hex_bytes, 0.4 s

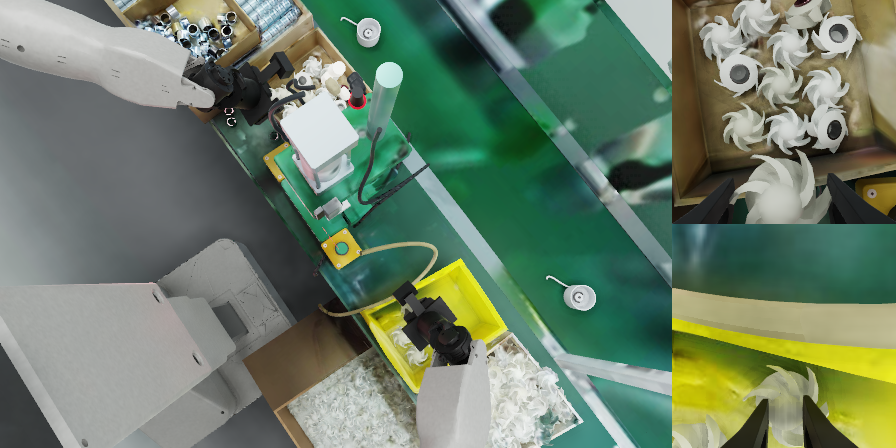R 161 1078 -68, -26 92 29, 76 1 65, 19. L -138 984 371, 40 89 24, 51 0 -86, 51. Camera 1117, -1 99 11, 100 1 0

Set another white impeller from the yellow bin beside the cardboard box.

7FE7FC8118097FD7FAA00800800800800800800E48
